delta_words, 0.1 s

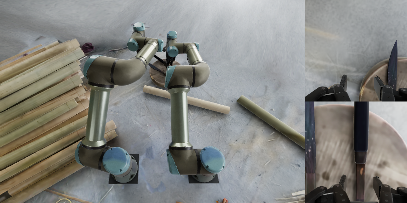R 124 1023 1023, 0 100 -1, 69 0 73, 52. L -103 910 954, 0 100 0, 68 0 73, 52. Camera 1107, -2 84 54, 100 2 0

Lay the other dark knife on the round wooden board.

R left 1 up 1 tipaway 0 open 1 L right 0 open 1
